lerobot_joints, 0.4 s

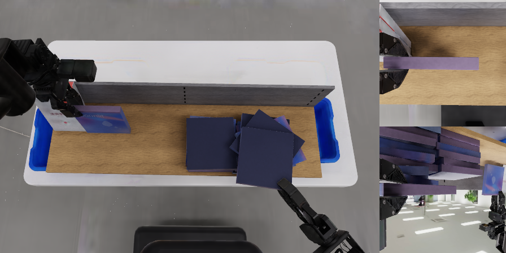R joints 82 -56 -22 -129 60 -5 -44, 244 -238 252, 80 60 0, 0 0 100, 19. L joints -97 65 -98 -102 12 36 -84, 444 331 262, -12 -10 -99, -99 0 12, 18. Camera 165 3 1002, 30 1 -95, 2 -100 0
{"right_j1.pos": 81.8, "right_j2.pos": -56.5, "right_j3.pos": -21.9, "right_j4.pos": -128.9, "right_j5.pos": 59.5, "right_j6.pos": -5.1, "right_j7.pos": -43.9, "right_grip.pos": 18, "left_j1.pos": -96.9, "left_j2.pos": 65.0, "left_j3.pos": -97.9, "left_j4.pos": -101.7, "left_j5.pos": 11.6, "left_j6.pos": 35.6, "left_j7.pos": -84.4, "left_grip.pos": 18}

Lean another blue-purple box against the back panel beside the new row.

{"right_j1.pos": 88.7, "right_j2.pos": -54.4, "right_j3.pos": -34.0, "right_j4.pos": -137.5, "right_j5.pos": 52.8, "right_j6.pos": -10.0, "right_j7.pos": -35.4, "right_grip.pos": 0, "left_j1.pos": -96.9, "left_j2.pos": 65.0, "left_j3.pos": -97.9, "left_j4.pos": -101.7, "left_j5.pos": 11.6, "left_j6.pos": 35.6, "left_j7.pos": -84.4, "left_grip.pos": 0}
